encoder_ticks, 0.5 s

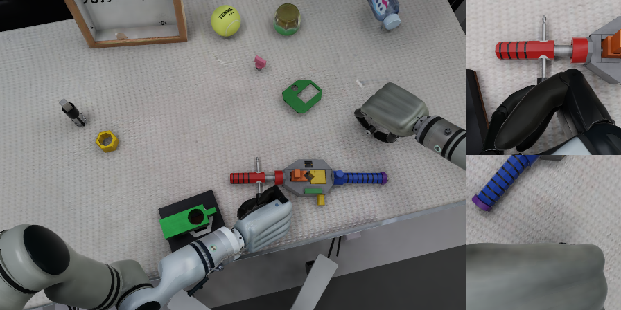R joints 41 -78 -11 -76 -75 53 -15, 398 -298 5, -13 22 -97, 86 51 1, 18, tips -15 98 107, -32 115 132, -29 87 77, -41 86 60, -60 81 54. L joints -67 -109 15 -80 79 58 88, 302 -30 12, 50 0 -86, -17 -98 -9, 14, tips 15 97 106, 40 110 135, 36 84 80, 49 85 63, 64 81 53. Camera 154 62 770, 31 -8 -95, -22 -98 0
2516,1163,1924,1185,1196,2655,1881,18,-15,98,107,-32,115,132,-29,87,77,-41,86,60,-60,81,54,1287,811,2214,1134,2944,2704,3052,14,15,97,106,40,110,135,36,84,80,49,85,63,64,81,53

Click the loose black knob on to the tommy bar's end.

2525,1191,1926,1148,1205,2653,1869,0,-15,99,105,-32,113,131,-29,87,77,-41,86,60,-60,81,54,1287,811,2214,1134,2944,2704,3052,0,15,97,106,40,110,135,36,84,80,49,85,63,64,81,53
